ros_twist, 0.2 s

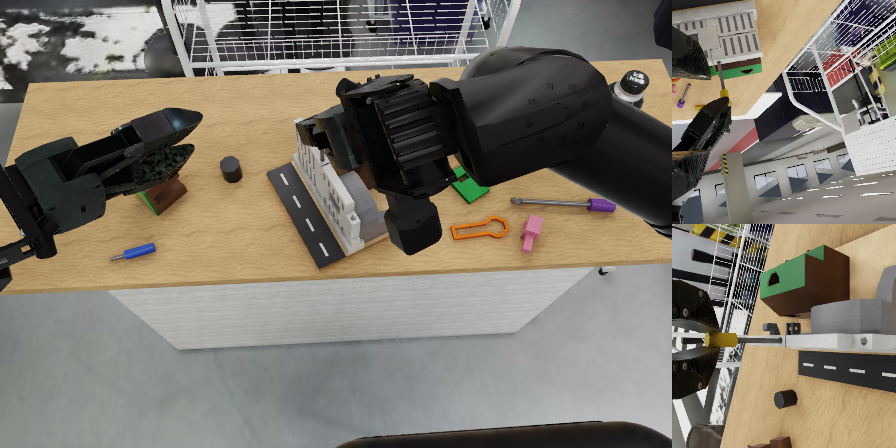R 542 51 312, 64 29 -71, -42 91 -2, 13. L 480 192 377, 58 -77 -26, -7 -37 93, 60. Camera 136 55 827, 45 -2 -89, -5 -100 0

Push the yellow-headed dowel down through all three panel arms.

right_twist: {linear: {x: 0.000, y: 0.000, z: -0.027}, angular: {x: 0.00, y: 0.00, z: 0.00}}
right_gripper: {position: 0.000}
left_twist: {linear: {x: 0.000, y: 0.000, z: 0.000}, angular: {x: 0.00, y: 0.00, z: 0.00}}
left_gripper: {position: 0.061}
